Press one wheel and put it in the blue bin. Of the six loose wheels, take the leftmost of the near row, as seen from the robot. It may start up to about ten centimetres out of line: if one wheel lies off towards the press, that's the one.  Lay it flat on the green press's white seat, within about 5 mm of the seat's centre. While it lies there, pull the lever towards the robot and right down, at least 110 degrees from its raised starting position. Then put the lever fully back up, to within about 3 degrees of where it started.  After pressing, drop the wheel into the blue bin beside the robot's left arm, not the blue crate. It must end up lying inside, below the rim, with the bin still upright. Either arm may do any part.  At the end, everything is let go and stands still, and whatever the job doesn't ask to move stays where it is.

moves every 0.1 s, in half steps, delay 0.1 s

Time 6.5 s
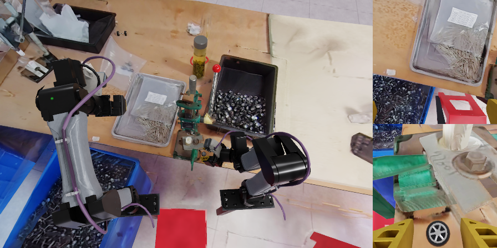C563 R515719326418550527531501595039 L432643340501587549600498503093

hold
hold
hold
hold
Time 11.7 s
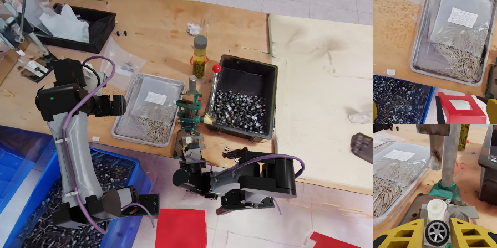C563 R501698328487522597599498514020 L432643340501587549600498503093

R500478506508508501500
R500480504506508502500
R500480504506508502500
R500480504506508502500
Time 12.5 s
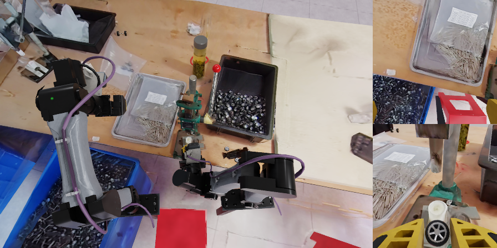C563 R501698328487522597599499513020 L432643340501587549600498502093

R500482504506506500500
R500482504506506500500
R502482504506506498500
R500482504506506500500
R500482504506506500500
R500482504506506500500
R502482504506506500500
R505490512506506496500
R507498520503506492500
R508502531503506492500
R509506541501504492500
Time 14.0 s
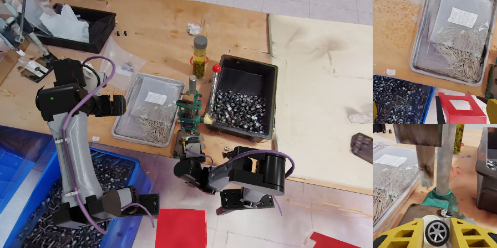C563 R502699336492521597600496509020 L432643340501587549600498503093

R482494523
R481492519
R485492515
R487492511
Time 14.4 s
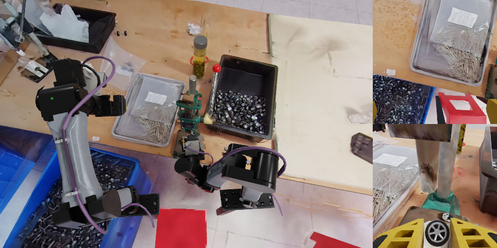C563 R501700338491521597599497510020 L432643340501587549600498503093

R488498505502496504500
R488502499500494506500
R490502499500494504500
R494502498
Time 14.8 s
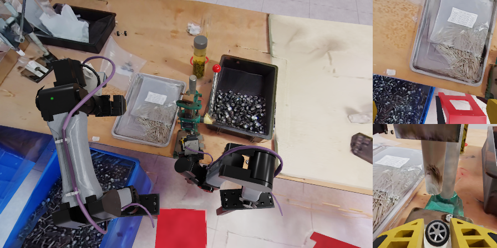C563 R500700338490520597599499511020 L432643340501587549600498503093

hold
R500504500
R500506500
R502506500
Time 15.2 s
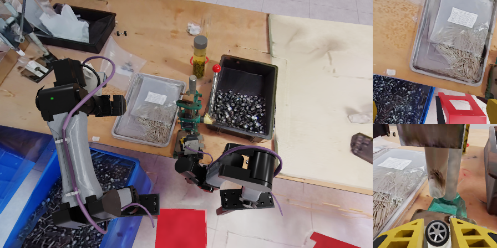C563 R499699338489520597599501511020 L432643340501587549600498502093

R502506500
R502506498
R502506498
R502506498498498494500
R502506500
R502506500
R502506500
R502506500498498494522
R502506500498498494522
R502506500498498496514
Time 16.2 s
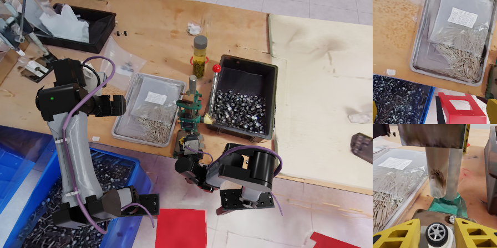C563 R499699338488520597599501512040 L432643340501587549600498502093

R502506498
R502506498
R502506498
R504506500
R504506500
R502506500
R502506498
R502506498
R502506500
R504506500
R504506500
R502506498
R502506498
R502506500
R504506500
R504506500
R503504492498498494500
R505502486496498494500
R506498475494500494500
R510490465492500497500
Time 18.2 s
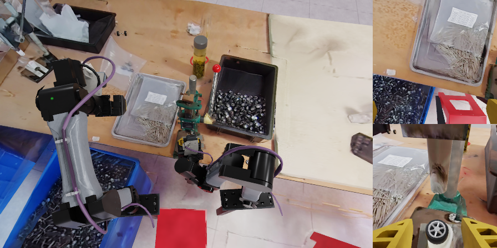C563 R499700337488521597599499512041 L432643340501587549600498502093

R513486457490502497500
R519486457488506495500
R527480458487506493506 L512510495504502500500
R535476461487506491506 L526520492506504500500
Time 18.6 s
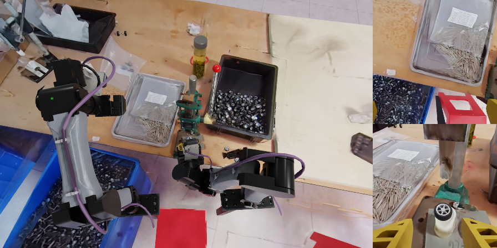C563 R498698330484527595599502516042 L432644340501587549600498502093

R558458470485500487505 L551538484516506499495
R575442481481496485500 L571540481526508500495
R587428486477488484500 L587548478536508499491
R589426486472480478500 L591550485544506497491
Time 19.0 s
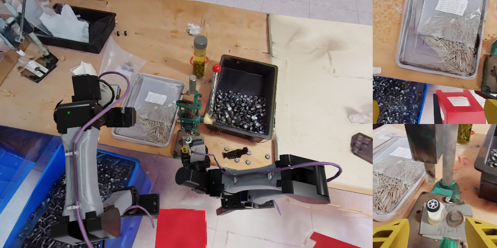C563 R506687325479534592598506520048 L444655333507586550600497493086

R599426489470474470506 L594556491546502495491
R605426486465466464506 L592554497548498495491
R595432489466464466505 L592548501550496492491
R580440490466462470500 L588546504549492490491
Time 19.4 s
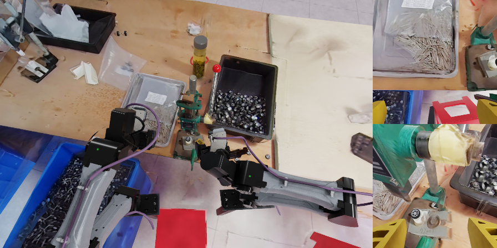C563 R522669326473544586596510525054 L463671326514579560598499478072

R552454496468460476500 L587542506551488486491
R532460500471460484500 L587542506551486482491
R511446513474458500500 L589540506553486480491
R496432528477460510500 L591536506552486476491
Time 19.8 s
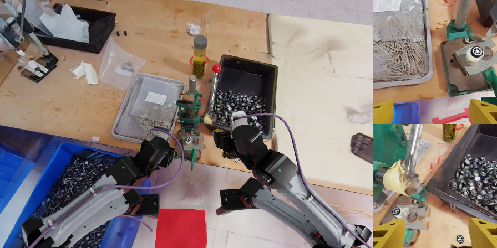C563 R534660331473557577596508528055 L479686320521568570595504468059

R482416557480464526500 L583524516552484474491
R469402578483466537500 L576520527548484473491
R459396595487472547500 L559502540544482471491
R453392606492478551500 L552486548542486467492
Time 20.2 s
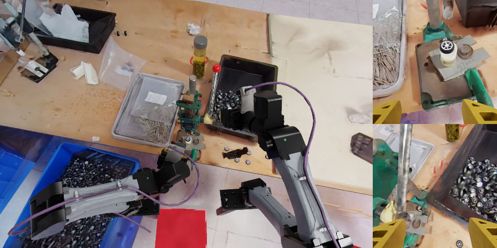C563 R535648347462563568593524529055 L491699320521556580594510468046

R455398597494484551500 L544472551540488467500
R462394591498490550500 L538470549536492471500
R473406570499494542500 L527468542530492476500
R478422556499496536500 L517468537527492480500
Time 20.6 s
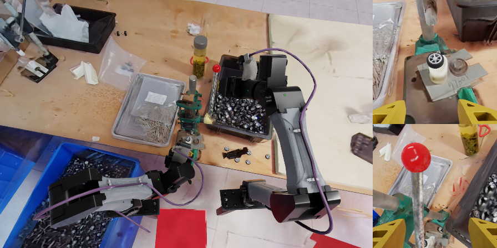C563 R531637364448557563585544530055 L497701325525544586595505470042

R484446527500496524500 L510466525521492484500
R489462509501496518500 L501472518515494489500
R494472498503496512500 L495476514511492491500
R496474498505496508500 L493484511508492495500
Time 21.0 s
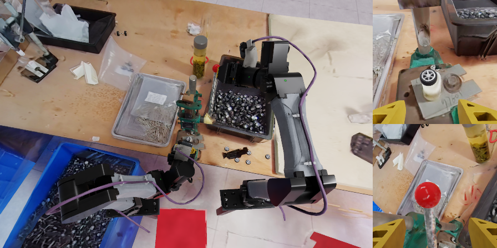C563 R529633368443554562581551529055 L499699327527538588595501470042

R498476498505498508500 L491488511506492498500
R498476498506498506500 L491490509506492498500
R498476498506498506500 L491490509506492498500
R498476498506496506500 L491490509506492498500
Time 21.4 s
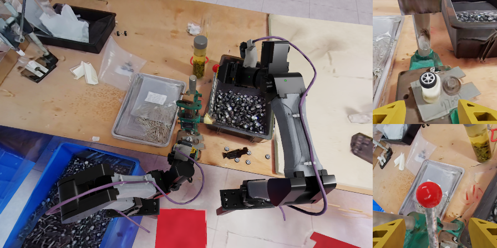C563 R529633368443554562581552529055 L499698327527537589595501470042

R498476498506496506500 L491490509506492498500
R498476498506496506500 L491490509506494498500
R498476498506498506500 L491492509506494498500
R498476498506498506500 L492496507
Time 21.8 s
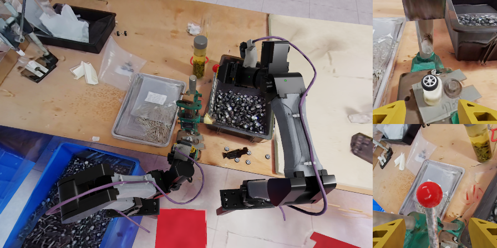C563 R529633368442554561580552529055 L499697327527535590596500472042

R498476500506498504500 L494498504
R498476500506498504500 L494500502
R500476500506498504500 L494500502
R500478500506498504500 L494500502
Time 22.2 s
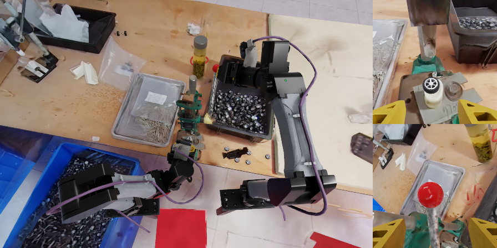C563 R529632368442554562580552529055 L499697328526534590596500472042

R500480500506498504500 L494502502
R500480500506498504500 L494502502
R498480500506498504500 L494502502
R498480500506498504500 L494502502
R500480500506498504500 L494502502
R498480500506498504500 L496502502
R498480500506498504500
R500482500506498504500
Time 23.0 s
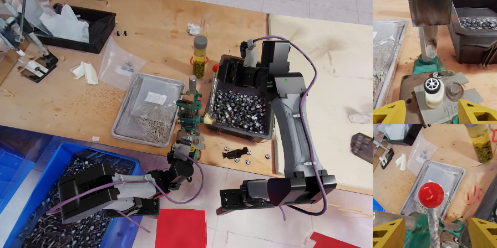C563 R529632368442553562580552530055 L498697328526534590596500472042

R500482500506498504500
R498482500506498504500
R498482500506498504500
R491494509504498502500 L502502506500502502500
R483506517 L507506512502504500500
R470512530 L514510523506506498500
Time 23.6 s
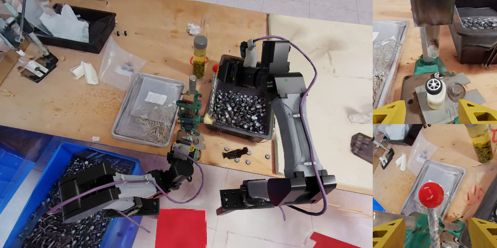C563 R529632368442553562580553529055 L498697329524534591597502474042

R461520545506500502500 L520510533508510495500
R456528553 L533500540511512491500
R458528557506502502500 L545482543515514485500
R468520552508504501500 L549476535515516483500
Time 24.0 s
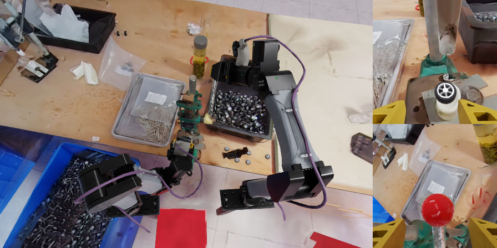C563 R522636373440553560579553531055 L497702335522532592597505475042

R473512546510504501500 L546476533515514483500
R484504531510504501500 L538478525511512487500
R492500523508504499500 L537482517509512489500
R499500516 L533484510505512492500
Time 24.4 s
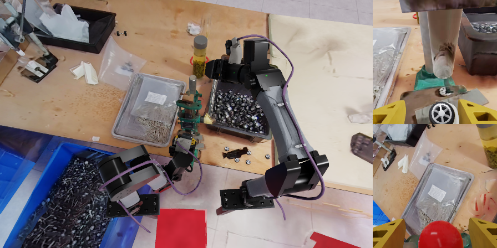C563 R519638377440551561578554532055 L499702339525527593596503473042

R501502512502502500500 L533484508503510490500
R501502510 L520490503502508494500
R501502510 L512496499502506494500
R499502510 L512498499500506496500
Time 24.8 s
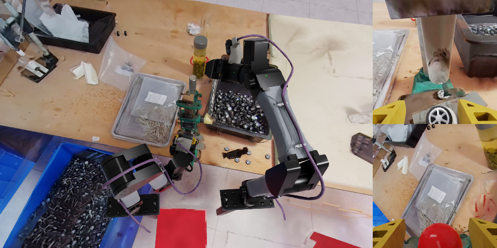C563 R519638377440551561578553532055 L500701339526525593596503473042

R499502510 L510498499500506496500
R497502510 L510498499500506496500
R499502510 L512498499500506496500
R499500508 L512500497500506498500
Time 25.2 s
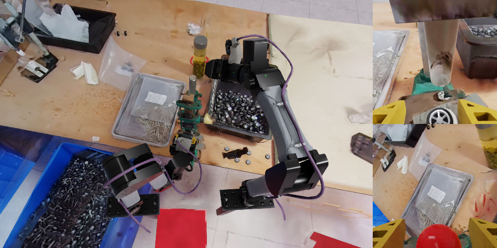C563 R519638377440552561578554532055 L500701339526525593596502473042

R501498508 L512500497500506498500
R501498508 L512500497498506498500
R501498508 L512500497498506498500
R501498508 L512500497498506498500
R501498508 L512500497498506498500
R501498508 L512500497498506498500
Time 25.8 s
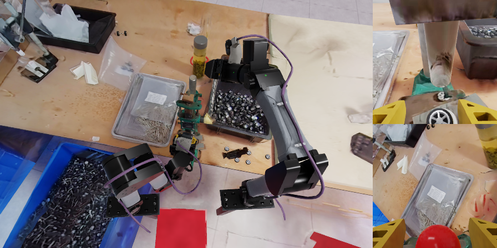C563 R519638377440551561578553532055 L500701339526525593596502473042

R500500506 L512500497498506498500
R500502504 L512500497498506498500
L510500497500506498500
L510500497
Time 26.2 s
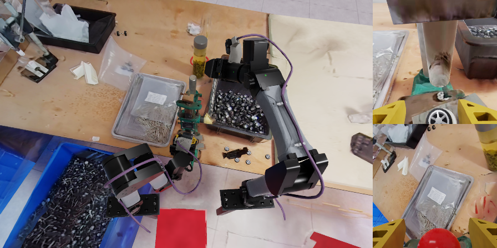C563 R519638378440551562578553532055 L500701339527525593596502472042

L506498498
L506498500
L504498500
R500504500 L504498500
L504498500
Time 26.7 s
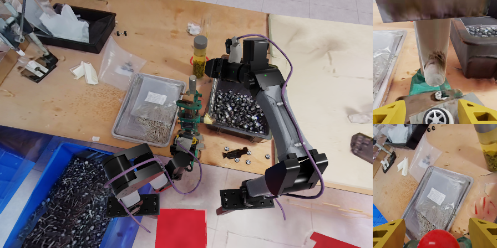C563 R519638378440550562578553532055 L501701339527525593596502471042

L504498500
L504498500
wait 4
R498502502498500500495
R498504504498502500495
R498502502500502500491 L502500500
R500496498500500500491
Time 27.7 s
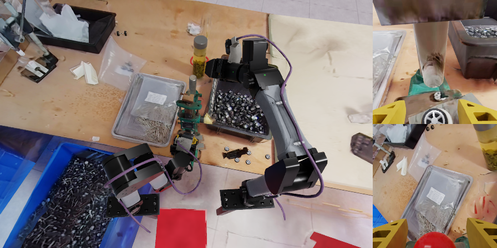C563 R519639379441551562579553531048 L501701339528525593596501471042

R499482486506496494491 L500502498
R496468474509492489491 L500502498
R494446446515484481491
R490424422522476470491
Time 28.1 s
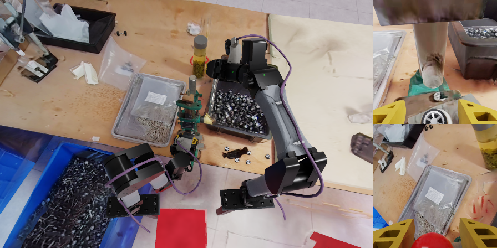C563 R519639378441553561580551532034 L501701339528524593596501471042

R490408394530470464491
R489402370535462461491
R481404347539452459491
R474416331539442459491
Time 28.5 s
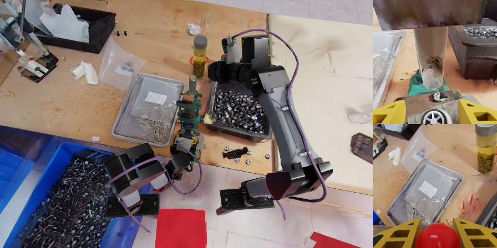C563 R519630367446556563584531544024 L501701339528524593596501471042

R472440330541432455491
R470458330543422451495
R470476332546412447495
R470490334550406442495
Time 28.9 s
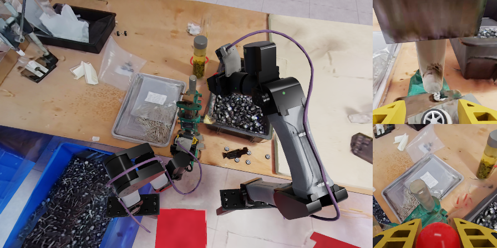C563 R516623349445557561576506564024 L501701339528524593596501471042

R471506348552402444506
R474518361554404446500
R477528375555406450500
R482534383553408454506
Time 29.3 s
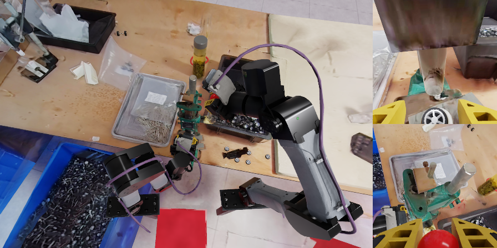C563 R512624330438559552542469585023 L501702339528525593596501471042

R484544389551410456500
R486550391551410456500
R488560393551410458500
R491566400551412460500
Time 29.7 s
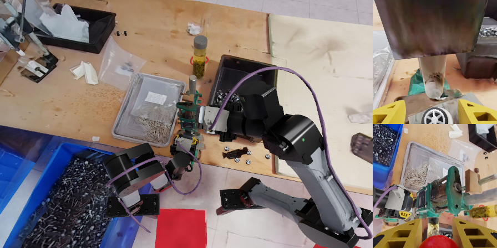C563 R510630316432560542501443582023 L501702339528525593596501471042

R493574408549416462500
R496580414548420467500
R498586422546428469500
R501592428544432473500
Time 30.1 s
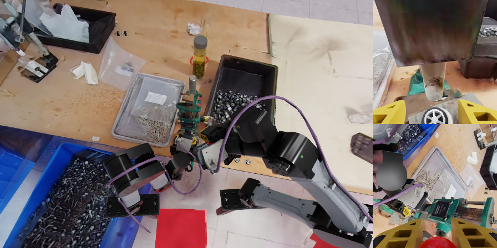C563 R508641304427562530463428559022 L501702339528525593596501471042

R504598440542440473500
R507600451538446475500
R508588465532458478500
R508576475527466480500
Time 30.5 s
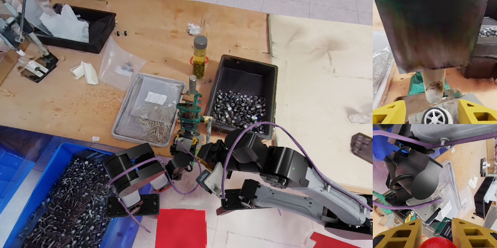C563 R507655296426563523444423532023 L501702339528525593596501471042

R511536489513484485500
R512502497501496492500
R513464509488512499500
R511438513478522504500
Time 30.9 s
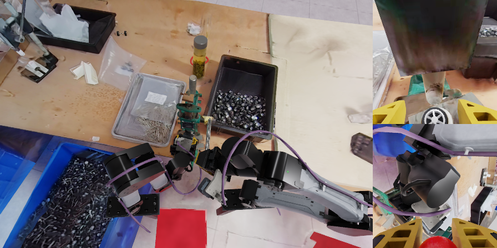C563 R507658295427565521440425526023 L501702339528525593596501471042

R514406533467538512500
R515386547460554523500
R517374565452572533500
R518376577449584538500
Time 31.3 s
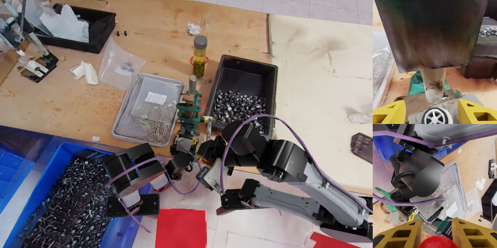C563 R508646301429567523449429549023 L501702339528525593596501471042

R518390583445590540500
R518402583441590542500
R518414587437592549500
R517420593434596555500
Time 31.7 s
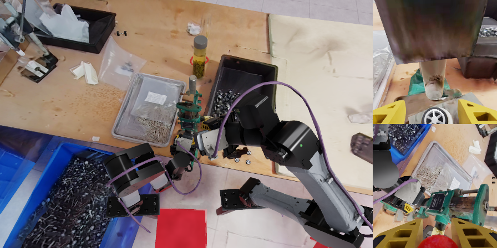C563 R510632315432564535488443581023 L501702339528525593596501471041

R517428599434598561500
R519436603434598563500
R520446611438594565500
R519452621442592564500
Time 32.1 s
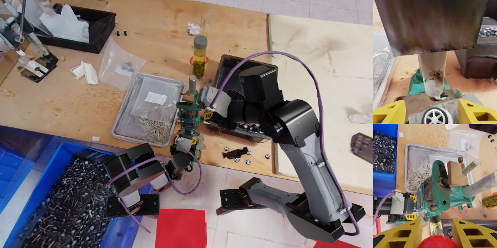C563 R512626328435562544534471590023 L501702339528525593596501471041

R517466629450584564500
R518478635456578561500
R518498637462568559500
R518512637464562555500
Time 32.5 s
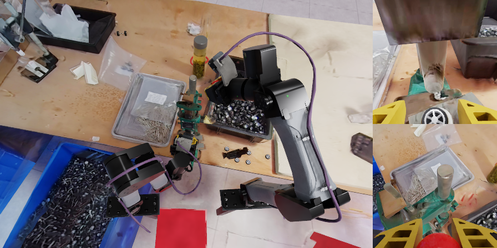C563 R515625351440559554573512568023 L501702339528525593596501471041

R517528629470552552500
R515540623473546548500
R514546605477538544500
R511548591479532540500
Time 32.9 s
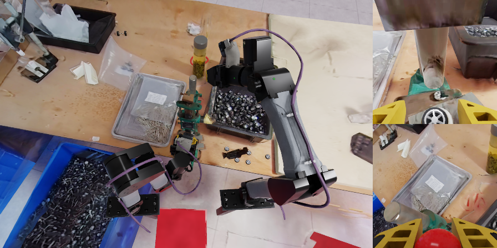C563 R517632369441555559581538545023 L501702339528525593596501471041

R509546574482526535500
R508542560484522531500
R507534546486518529500
R509528537488516525500
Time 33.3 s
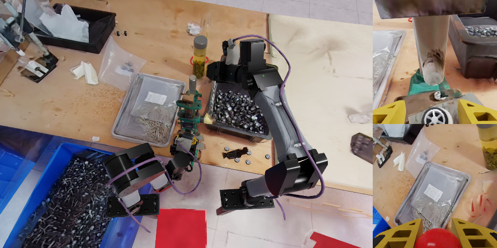C563 R518640377441553561580550534023 L501702339528525593596501471041

R508524531488514523500
R510530533485516521500
R510530533485516517500
R512532533485516513500
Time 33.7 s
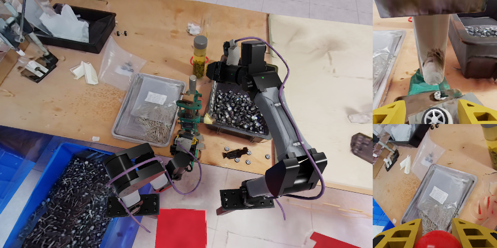C563 R517640378437549561576555534023 L501702339528525593596501471041

R512526531487516509535
R512522527486516507535
R522502504492510501521
R532468476502504498500
